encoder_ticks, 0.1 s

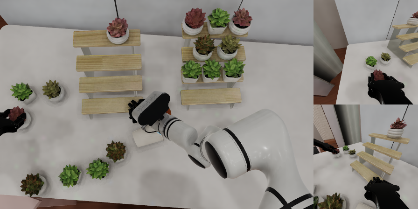R joints 92 121 -52 61 -25 -43 9, 432 55 56, 55 55 -63, 71 -70 0, 7. L joints -51 -89 82 -58 44 70 -39, 397 417 61, 69 -18 -70, -26 -97 0, 43. Camera 150 -3 850, 34 -2 -94, -1 -100 2
3099,3425,1453,2741,1762,1561,2150,7,1471,1034,2976,1385,2554,2850,1608,43

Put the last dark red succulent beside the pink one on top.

3098,3428,1451,2746,1765,1571,2149,7,1406,1064,2985,1282,2567,2886,1622,0
